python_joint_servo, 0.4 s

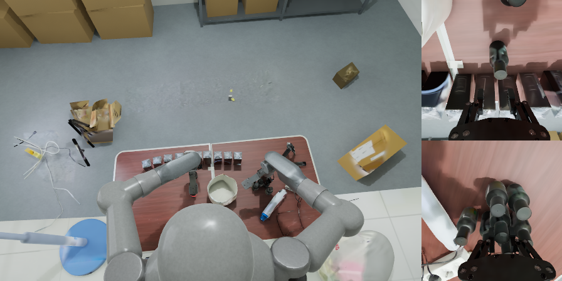R joints 53 53 -83 -83 -17 7 65, 391 -302 99, 0 0 -100, 90 43 0, 20. L joints -69 16 100 -71 40 -27 -60, 476 59 128, 20 0 -98, 3 100 0, 34. Camera 51 -24 1369, 43 -1 -90, -7 -100 -2
right.servo_j([0.917, 0.930, -1.451, -1.455, -0.300, 0.115, 1.138])
right.gripper.move(0.020)
left.servo_j([-1.206, 0.284, 1.754, -1.233, 0.694, -0.463, -1.053])
left.gripper.move(0.034)

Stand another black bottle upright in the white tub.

right.servo_j([1.026, 1.013, -1.426, -1.608, -0.301, 0.012, 1.292])
right.gripper.move(0.014)
